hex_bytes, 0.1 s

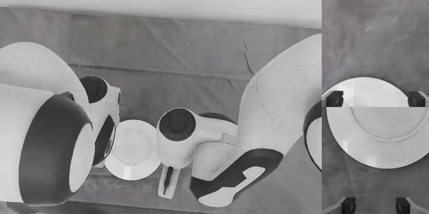R 38 917 235, 2 100 -2, 27 1 96, 47. L -147 914 313, -2 100 0, 15 1 99, 77. Camera 951, 0 92 40, 100 0 0

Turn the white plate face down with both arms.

800800800800800800613800800800800800800000
